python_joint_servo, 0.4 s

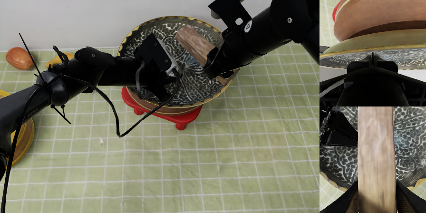R joints 22 90 -90 7 66 -16, 352 -122 269, 36 29 -89, 66 -75 2, 37. L joints -27 108 -77 -73 33 91, 394 -48 179, 33 -77 -55, 92 40 -1, 5. Camera -11 -2 709, 52 -1 -86, -3 -100 -1
right.servo_j([0.385, 1.568, -1.566, 0.116, 1.157, -0.282])
right.gripper.move(0.037)
left.servo_j([-0.464, 1.885, -1.340, -1.272, 0.583, 1.590])
left.gripper.move(0.005)

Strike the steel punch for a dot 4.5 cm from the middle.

right.servo_j([0.262, 1.476, -1.358, 0.103, 0.977, -0.158])
right.gripper.move(0.000)
left.servo_j([-0.467, 1.873, -1.360, -1.197, 0.589, 1.508])
left.gripper.move(0.000)
